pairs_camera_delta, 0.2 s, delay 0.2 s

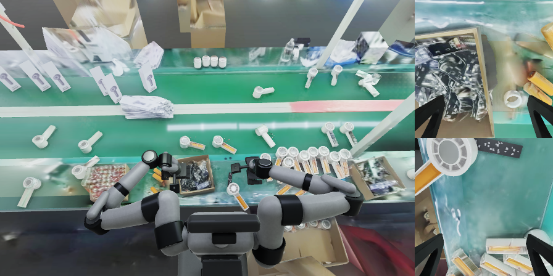R 216 182 1123, -1 49 87, -2 -87 49, 89. L -148 195 1126, 2 53 85, -100 5 -1, 89. Camera 1196, 1 -51 -86

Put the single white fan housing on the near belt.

R: position x=-5 y=+11 z=-6 rotation rx=+0.0 ry=-3.2 rz=-8.1 grip=-38 | L: position x=-14 y=+3 z=-2 rotation rx=+0.1 ry=-1.3 rz=-2.3 grip=-43
